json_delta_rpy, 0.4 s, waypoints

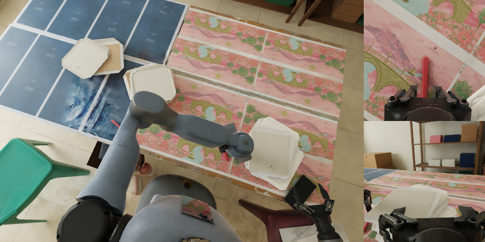R 297 -440 187, 88 39 -26, 40 -92 -1, 103. L 370 -119 29, 11 -3 -99, 51 -85 8, 31. Camera 163 57 994, 27 8 -96, 31 -95 1

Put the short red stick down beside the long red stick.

{"left": {"position": {"x": 0.5, "y": 0.4, "z": -18.3}, "rotation": {"roll": 0.1, "pitch": -0.1, "yaw": -0.1}, "grip": 0.31}}
